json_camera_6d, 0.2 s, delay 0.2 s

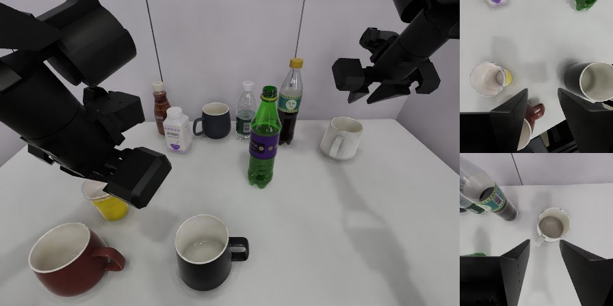R 288 -118 487, -6 38 92, 100 2 6, 40. L -154 46 332, 13 56 82, 89 29 -34, 39. Camera 404, 0 -78 -63
{"right": {"position": [0.288, -0.118, 0.487], "rotation": [-0.004, -0.923, 0.385, 0.998, 0.021, 0.060], "gripper": 0.040}, "left": {"position": [-0.154, 0.046, 0.332], "rotation": [0.429, -0.776, 0.463, 0.894, 0.291, -0.341], "gripper": 0.039}}

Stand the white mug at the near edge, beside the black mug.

{"right": {"position": [0.279, -0.100, 0.564], "rotation": [-0.033, -0.845, 0.533, 0.996, 0.018, 0.090], "gripper": 0.040}, "left": {"position": [-0.218, 0.012, 0.328], "rotation": [0.295, -0.906, 0.303, 0.939, 0.217, -0.266], "gripper": 0.040}}
